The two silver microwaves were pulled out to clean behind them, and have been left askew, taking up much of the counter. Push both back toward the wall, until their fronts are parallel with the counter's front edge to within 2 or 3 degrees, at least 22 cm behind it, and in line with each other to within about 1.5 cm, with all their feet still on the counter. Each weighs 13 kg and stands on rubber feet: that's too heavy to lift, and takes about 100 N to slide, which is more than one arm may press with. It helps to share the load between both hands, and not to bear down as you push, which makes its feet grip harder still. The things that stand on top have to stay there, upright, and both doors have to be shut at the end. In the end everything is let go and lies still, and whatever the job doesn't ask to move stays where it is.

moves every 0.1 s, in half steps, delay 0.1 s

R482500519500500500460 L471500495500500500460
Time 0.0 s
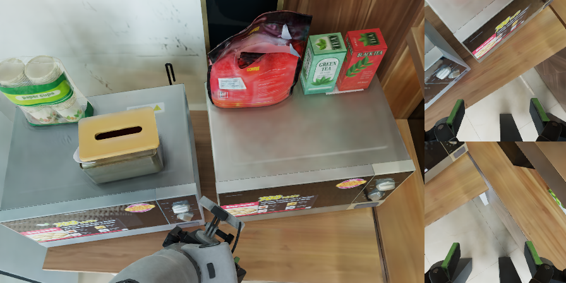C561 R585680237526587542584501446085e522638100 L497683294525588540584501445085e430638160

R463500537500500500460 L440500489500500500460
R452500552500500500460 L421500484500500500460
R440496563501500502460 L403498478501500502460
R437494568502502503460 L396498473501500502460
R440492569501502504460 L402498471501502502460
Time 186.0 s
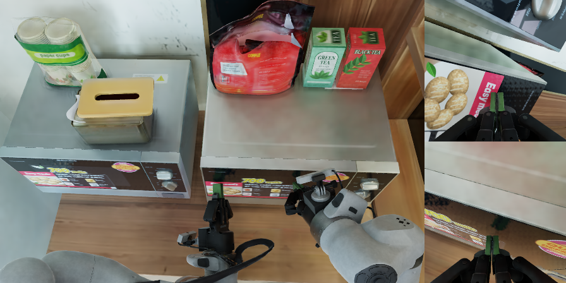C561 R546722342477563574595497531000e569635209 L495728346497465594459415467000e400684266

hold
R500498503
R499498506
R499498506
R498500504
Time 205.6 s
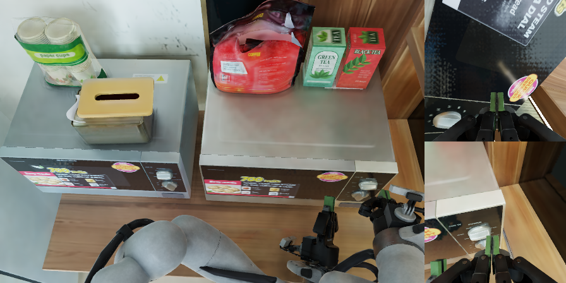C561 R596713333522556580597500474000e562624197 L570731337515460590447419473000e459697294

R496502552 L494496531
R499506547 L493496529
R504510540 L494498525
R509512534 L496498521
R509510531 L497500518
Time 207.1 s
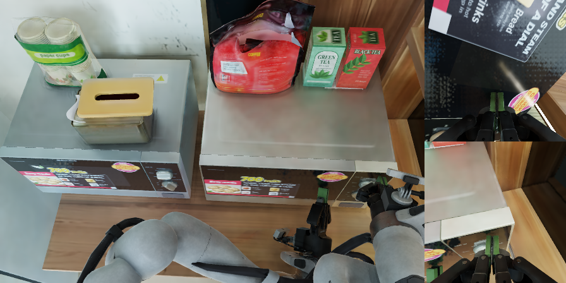C561 R595711341521556580596501474000e560626200 L567731343516460590450418472000e455696294

L502500493
L501500494e503502500
Le503502500
hold
hold
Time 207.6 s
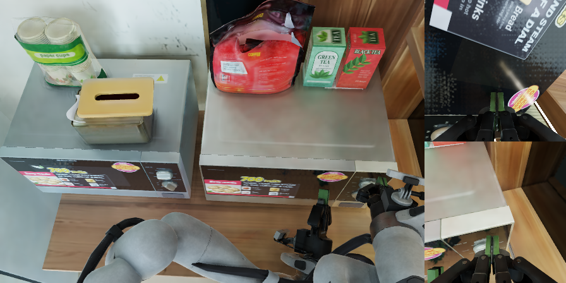C561 R595711340521556580596501474000e560626200 L567731342517460590450418473000e455696294

hold
hold
R506498523504500499500 L500500523502496496500
R511498545507498497500 L501498546501494492500
R509494562509498495500 L493498565501492492500
R510494574511498494500 L486500575499490493500
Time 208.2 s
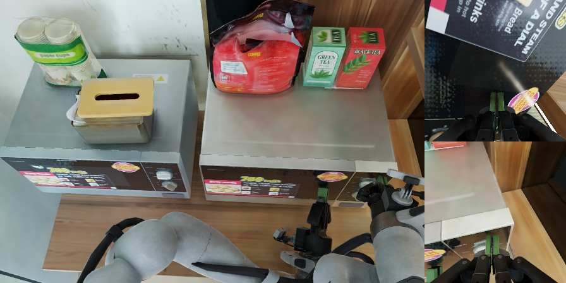C561 R596710341522555581596501474000e560626200 L567730343516459590450418472000e455696294

R504496576509498495500e506544552 L480498587499490493500
R502494586512498496500 L472498599499488493500
R503490600513496494500e506554565 L471498605499488493500
R502492608513496494500e505560570 L469498612498488491500
R503498603512496496500 L469498615498486491500
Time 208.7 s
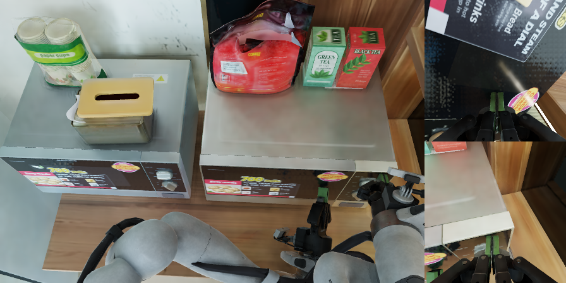C561 R596709342522554581596501474000e560627201 L567730343516459590450418472000e455696294

R502496611512496496500e508564573 L468498620498486491500
R499498611512496496500e505562573 L468498620498486491500
R500500500500500500500 L500500500500500500500
hold
R499504496 L499500498
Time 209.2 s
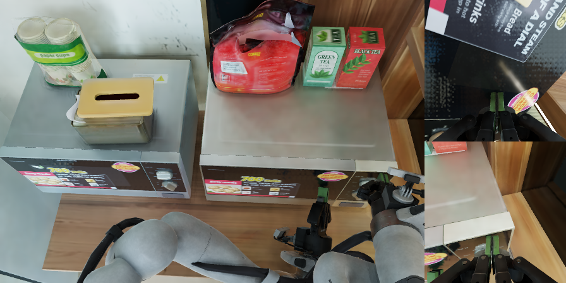C561 R596709342522554581596501474000e560627201 L567730343516459590450418472000e455696294

R499502496
hold
hold
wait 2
R504514486497500500500 L507500499499500496500
R510530471494500499500 L512502498499502493500
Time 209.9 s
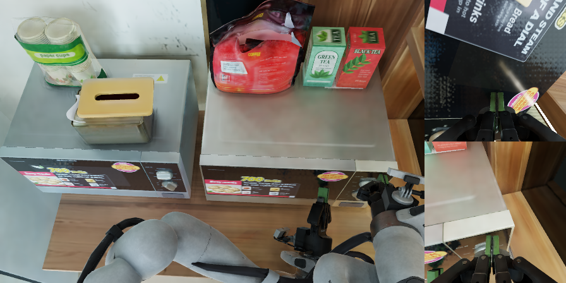C561 R596710341522554581596501474000e560626201 L567730343516459590450418472000e455696294

R511528481 L509502498499502493500
R509518495 L506504501498502494500
R503506507 L500504503498500494500
R501502517 L495504504498500494500
R501502517 L491504505498500494500
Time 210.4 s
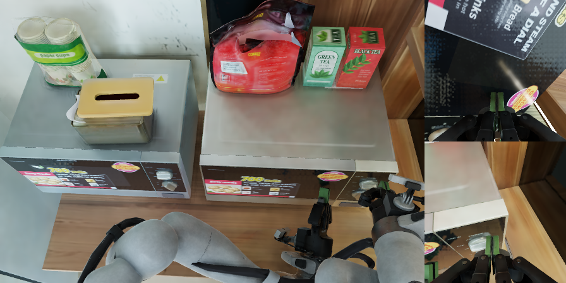C561 R597713338522556580596500473000e561626200 L567730343517459590450418472000e455696294

R501502520 L489504506498500494500
R502502524 L486504511498500494500
R503502529 L483504514498500494500
R504500543502496499500 L475504533498498494500
R502498557503496498500 L470502549498496494500
R499500570506496498500 L464502570497494493500
R502504576506496498500 L458502588497492493500
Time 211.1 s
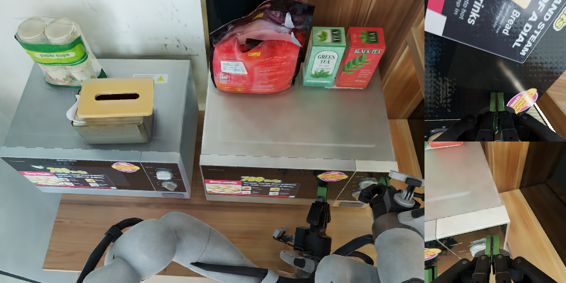C561 R597711341522555581596500473000e561627201 L566730343516459590450418472000e454696294

R502508573506496498500 L456500599498490491500
R503506580507496497500 L452500610498488491500
R505506586507496497500 L456500615498488491500
R507506592507496497500 L458500621497486493500
R509506598507496497500 L461500624497486493500
R512506601507496497500 L463500627497486493500
R512506601507496497500 L463500627497486493500
R512506601507496497500 L466500627497486493500
R511508584506496498500 L473502604497490493500
R507510569503496498500 L481502585497492493500
R508510568e513540546 L478502582498492494500
R507514553500496500500e512532537 L480504567498494494500
R508514548 L481504556498496494500
R503516539497496500500e507524528 L479504547498498494500
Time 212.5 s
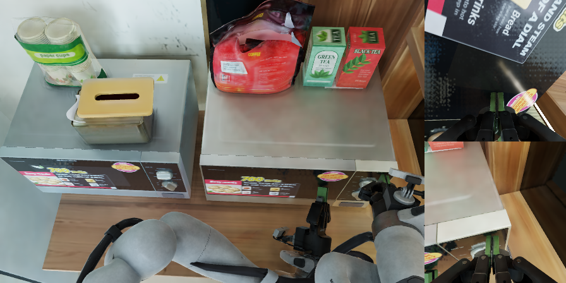C561 R597711342522554581596500473000e561627202 L566730343516459590450418472000e454696294

R503516533 L478504540498498494500
R505516529 L476504540498498494500
R504518525496500501500 L478504533498500494500
R505518519 L478504527498500494500
R503516513 L481504521498500494500
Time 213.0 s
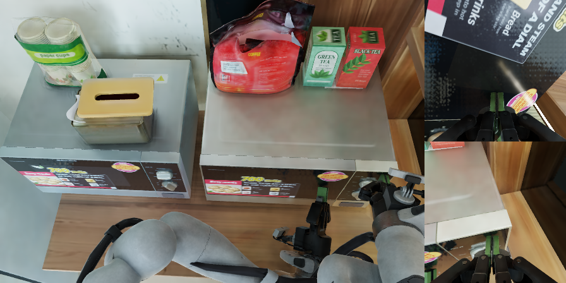C561 R597711342522555581597499474000e561627202 L566730343516459590450418472000e454696294

R502514509 L480504516498500494500
R501514504 L482506509498502494500
R500514503 L480506511498502494500
R500514503 L482504509
R499512506 L482504509
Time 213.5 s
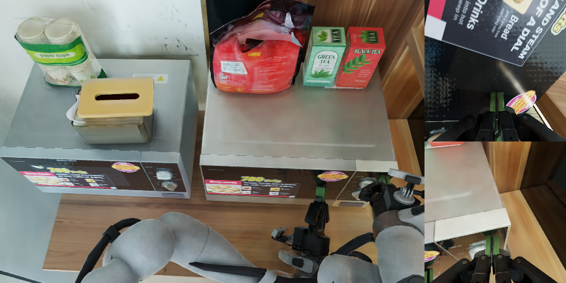C561 R598712342522555581597499474000e561628202 L565730344516459590450418472000e453696294

R501510507 L480504511
R501510507 L480504511
R500500500 L500500500500500500500
L500500500
hold
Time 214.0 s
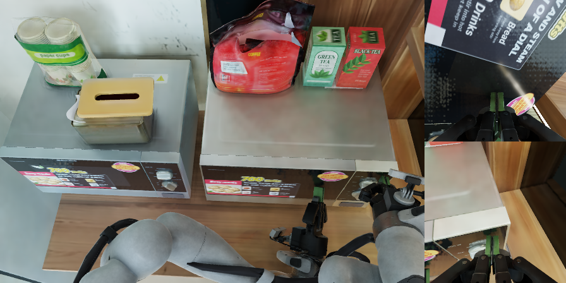C561 R598712341522555580597500474000e561628202 L564730344516460590449418472000e452696293

hold
hold
hold
hold
hold
hold
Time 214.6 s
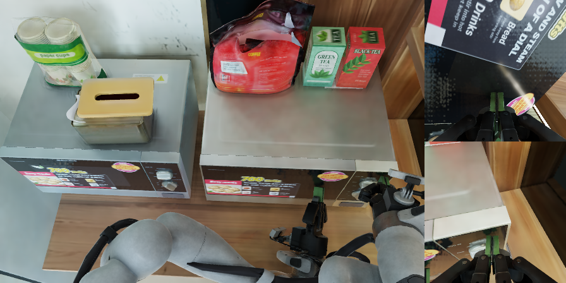C561 R597713341522556580597500474000e561628202 L564730344516460590449418472000e452696293

hold
hold
hold
hold
hold
hold
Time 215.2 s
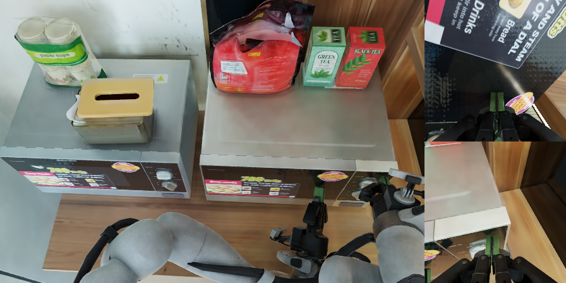C561 R597712341522556580597500474000e561627201 L564730343516459590449418472000e452695293

hold
hold
hold
hold
R500504500 L526504487499502496500
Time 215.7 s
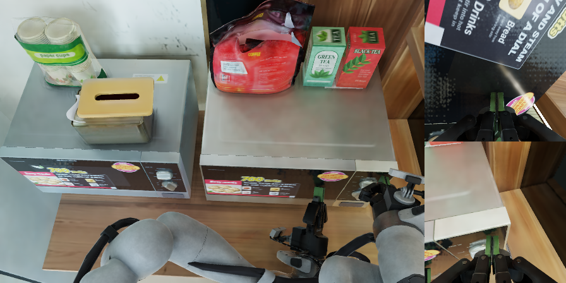C561 R597712341522556580597500474000e561627201 L564730344516459590450418472000e453695294

R498506501 L550508476498502494500
R498506501 L544508478
R498506501 L529510495
R500506500 L508510517
R501506502 L493512529
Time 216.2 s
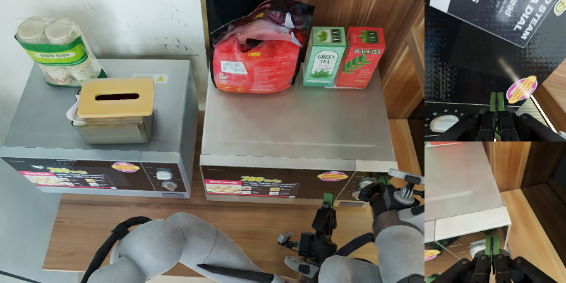C561 R597712341521556580597500474000e561627201 L570730339518459589449419473000e458695294

R501506502 L487512531e489510499
R501506502 L487512528e487508500
R501504502 L486512524
R501502504 L486508524
R502500509 L486508524
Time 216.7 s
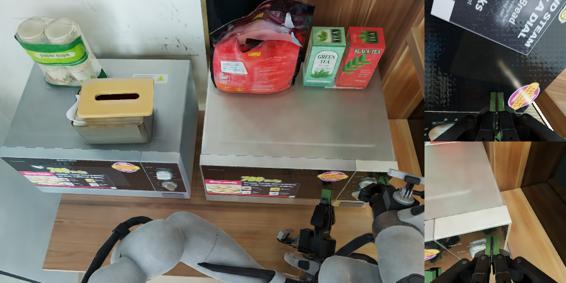C561 R597713341521556580597500474000e561627202 L569730342516459590448419472000e458695294

R504496525504500499500 L480506542497498500500
R508490542509500498500 L473506560497496500500
R510488554510500497500 L469506576497494500500
R511486568513500497500 L464504596497492500500
R513484577515500496500 L461504608497490500500
R513482587515500496500 L457504619496490498500
R515482593515498496500 L459504625496488498500
R519482600517498496500 L460504632496488498500e468514498
R520482605516498497500 L463504637496488498500e469516497
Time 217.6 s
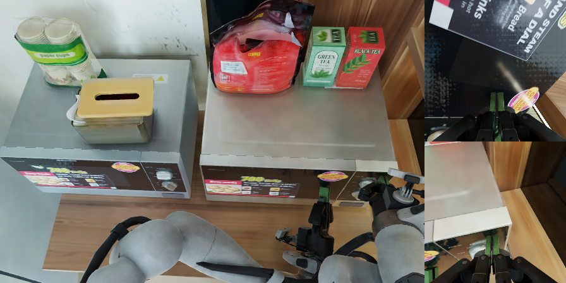C561 R597713342521556580597500474000e561628202 L568730343515459590448419472000e457695294

R520482605516498497500 L462504635496488498500
R518482606516498497500 L463504637498486497500
R500500500500500500500 L500500500500500500500
L500500500
L499500498
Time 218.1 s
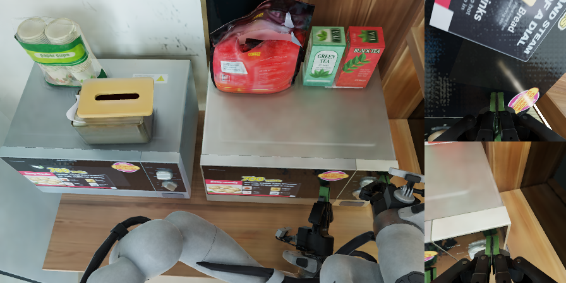C561 R598713342522556580597499474000e562628203 L568730344515459590448419472000e457695294

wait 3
R501494517503500500500 L500502523499498498500
R503490536506500501500 L499502547
R506486552510500500500 L493502567499494498500
R508482568512500498500 L483500588498492497500
R509480575513498497500 L476500598498490497500
R509478585515498496500 L472500612498488497500
R511478591516498497500 L473500617498488497500e480516498
R513478597516498497500 L475500622498488497500e480518498
R516478600516498497500 L478500626498488497500
R517478604516498497500 L477500628498488497500
R517478604516498497500e518556560 L473500629498488497500
R517476604516498497500e519556559 L470500629498488497500
R516482584512498498500 L475502607498490497500
R512484570510498500500e513536538 L478502587498492497500
